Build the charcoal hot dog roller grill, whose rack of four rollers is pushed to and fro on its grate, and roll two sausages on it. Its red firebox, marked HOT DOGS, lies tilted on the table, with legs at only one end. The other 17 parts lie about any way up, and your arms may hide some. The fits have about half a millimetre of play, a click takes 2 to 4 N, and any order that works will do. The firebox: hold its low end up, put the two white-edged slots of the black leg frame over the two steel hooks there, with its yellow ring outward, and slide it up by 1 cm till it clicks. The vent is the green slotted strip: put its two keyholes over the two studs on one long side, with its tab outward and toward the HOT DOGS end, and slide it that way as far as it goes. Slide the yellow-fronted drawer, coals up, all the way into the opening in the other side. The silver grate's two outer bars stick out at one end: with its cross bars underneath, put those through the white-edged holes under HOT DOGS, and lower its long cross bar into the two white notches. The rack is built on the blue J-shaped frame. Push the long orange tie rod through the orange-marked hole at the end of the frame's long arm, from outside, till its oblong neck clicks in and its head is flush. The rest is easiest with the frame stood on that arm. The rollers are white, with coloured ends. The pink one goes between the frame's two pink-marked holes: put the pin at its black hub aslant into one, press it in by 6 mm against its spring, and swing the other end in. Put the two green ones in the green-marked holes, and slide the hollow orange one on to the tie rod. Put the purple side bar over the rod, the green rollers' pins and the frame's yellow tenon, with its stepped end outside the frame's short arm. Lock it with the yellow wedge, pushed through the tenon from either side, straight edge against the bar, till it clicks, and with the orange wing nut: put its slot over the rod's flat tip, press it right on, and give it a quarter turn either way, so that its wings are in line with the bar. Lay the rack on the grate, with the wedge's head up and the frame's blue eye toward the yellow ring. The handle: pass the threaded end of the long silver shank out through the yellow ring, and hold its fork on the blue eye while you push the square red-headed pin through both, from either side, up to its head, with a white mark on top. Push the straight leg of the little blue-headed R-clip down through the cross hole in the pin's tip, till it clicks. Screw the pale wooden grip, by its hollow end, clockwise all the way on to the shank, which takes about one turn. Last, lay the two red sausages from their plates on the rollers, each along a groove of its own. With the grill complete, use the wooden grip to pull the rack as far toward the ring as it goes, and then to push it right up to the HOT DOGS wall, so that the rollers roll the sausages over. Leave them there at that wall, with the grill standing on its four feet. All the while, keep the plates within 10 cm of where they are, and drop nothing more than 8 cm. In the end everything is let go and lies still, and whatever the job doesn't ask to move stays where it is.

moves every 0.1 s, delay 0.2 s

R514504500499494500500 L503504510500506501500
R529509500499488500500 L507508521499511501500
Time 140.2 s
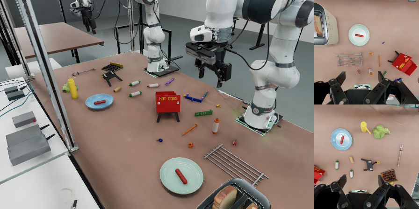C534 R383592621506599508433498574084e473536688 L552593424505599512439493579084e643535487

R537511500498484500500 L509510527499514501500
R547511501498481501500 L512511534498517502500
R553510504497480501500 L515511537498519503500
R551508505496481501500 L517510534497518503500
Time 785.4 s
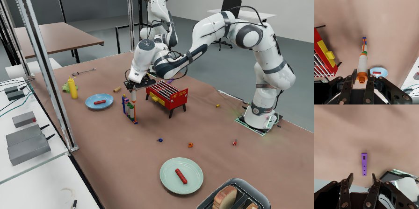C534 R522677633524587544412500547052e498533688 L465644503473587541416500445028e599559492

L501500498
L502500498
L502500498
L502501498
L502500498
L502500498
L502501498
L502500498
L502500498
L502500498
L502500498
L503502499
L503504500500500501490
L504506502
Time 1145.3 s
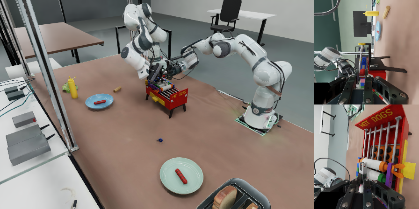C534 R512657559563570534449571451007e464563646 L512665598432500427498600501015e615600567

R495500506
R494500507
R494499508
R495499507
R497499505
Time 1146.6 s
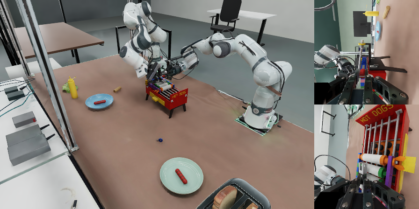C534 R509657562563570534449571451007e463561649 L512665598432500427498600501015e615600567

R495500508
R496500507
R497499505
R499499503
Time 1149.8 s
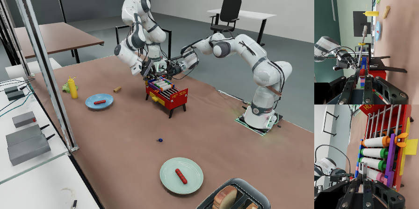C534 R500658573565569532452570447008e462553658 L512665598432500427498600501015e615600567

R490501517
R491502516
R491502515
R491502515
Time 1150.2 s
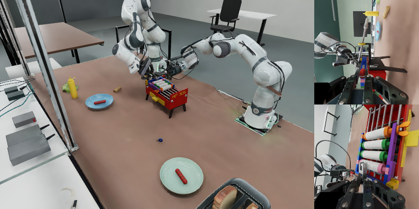C534 R496659579566568531452570447008e462551661 L512665598432500427498600501015e615600567

R490502515
R490502514
R490502514
R491502512
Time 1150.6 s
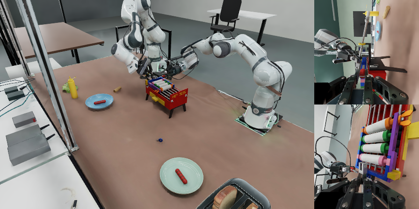C534 R493660583566568531453570447008e462549664 L512665598432500427498600501015e615600567

R492502511
R495500507
R495500506500501502493
R495500505
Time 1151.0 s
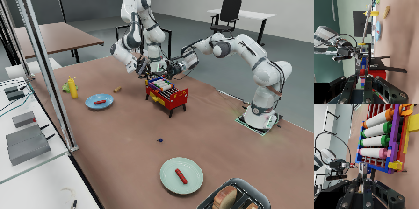C534 R491661587566568531453570447007e462548666 L512665598432500427498600501015e615600567

R496500504
R495500505501501502493
R494500506
R494500505502501502493
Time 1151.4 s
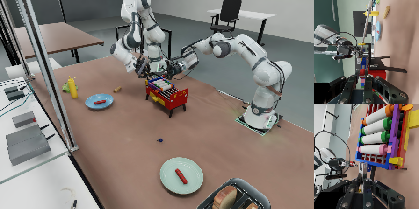C534 R490661589566569530451570447007e463547667 L512665598432500427498600501015e615600567

R494500504
R495500502
R496499501
R497499500
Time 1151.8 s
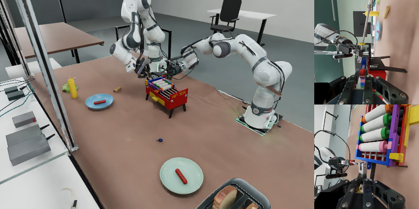C534 R489662590566569531451570448007e463547667 L512665598432500427498600501015e615600567

R497498500
R497498500
R497498500
R497498500
R497498500
R497499500
R498499500
hold
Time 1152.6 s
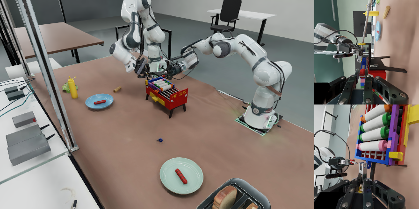C534 R489662591566569530450570448007e463546668 L512665598432500427498600501015e615600567

hold
hold
hold
R500501500503499501493
R499501500504499502493
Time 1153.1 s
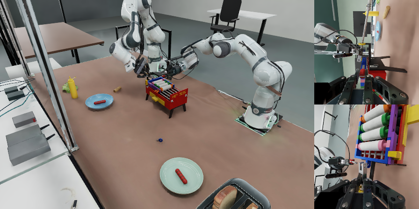C534 R488662590565569530450569448007e463546668 L512665598432500427498600501015e615600567

R499501499504499502493
R497500499503499502493
R496500498502498502493
R495500499
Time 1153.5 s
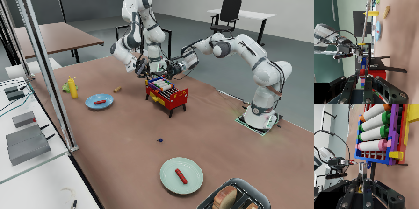C534 R489662591565569531449570450007e464546667 L512665598432500427498600501015e615600567

R495500499
R495500499
R495500499
R495500499
R496500498
R497501498
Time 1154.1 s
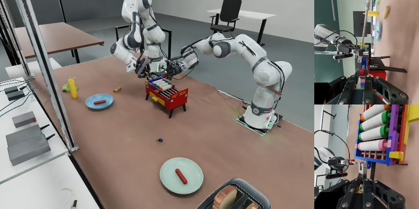C534 R489662591564570532448570450007e464546667 L512665598432500427498600501015e615600567

R499502498
R500503498
R500503498
R501503498
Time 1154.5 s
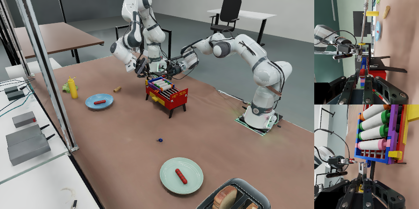C534 R488661591562571533448569450007e464546667 L512665598432500427498600501015e615600567

R501503498
R501503498
R501503499
R501503499
R501503498
R501503498
R501503498
R501503498
R501503498
R501503498
R501503498
R500502499
hold
R500500499
hold
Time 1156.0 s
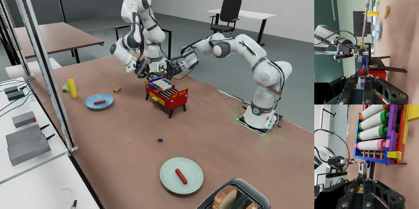C534 R488662590563570534449570451007e463547666 L512665598432500427498600501015e615600567

hold
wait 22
R500500502
R500500502
R500500502
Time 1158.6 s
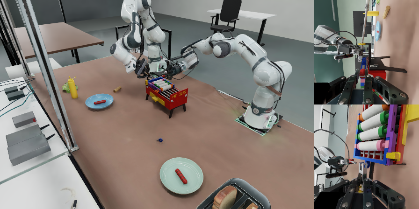C534 R488662590563570534449570450007e463547666 L512665598432500427498600501015e615600567

R500500502
R500501502
R500501502
R500501502
R500501502
R500501502
R500501502
R500501502
R500501502
hold
hold
hold
hold
R499499501
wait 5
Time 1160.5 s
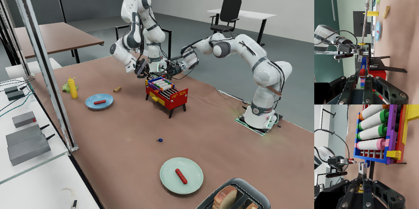C534 R488662591563570534448570451007e463547666 L512665598432500427498600501015e615600567

hold
R501500499
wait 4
R501501499501500500493
R501502499503500501493
R501502499503500501493
R501502498
R501502497
R501502497
R501502497
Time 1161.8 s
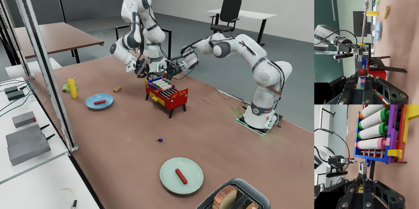C534 R488662591563570534448570451007e463547666 L512665598432500427498600501015e615600567

R501502497
R501502497
R501502497
R501502496
R501502496
R500502496
R499502496
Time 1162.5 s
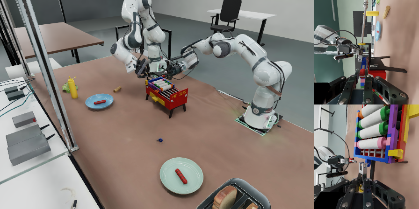C534 R488662591562570535447570452007e464547666 L512665598432500427498600501015e615600567

R498502496
R498502496
R499502496
R499502496
R500502497
R500502498
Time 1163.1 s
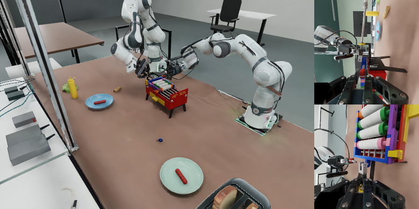C534 R488662591562570535447570452007e463547666 L512665598432500427498600501015e615600567

R500502498
R500502498
R500502499
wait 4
R500502499501500501493
R500503499503500502493
R500502499503500502493
hold
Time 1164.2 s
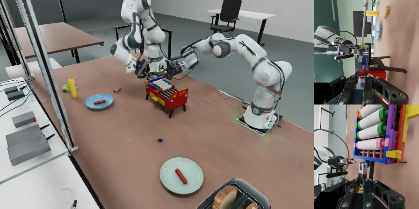C534 R488663591562570536447571453007e463548665 L512665598432500427498600501015e615600567

hold
hold
hold
hold
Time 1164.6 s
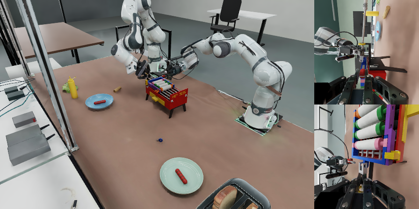C534 R488663590561570537446571454007e463549664 L512665598432500427498600501015e615600567

hold
R500501500502500501493
R499503500504500503493
R500503500503500503493
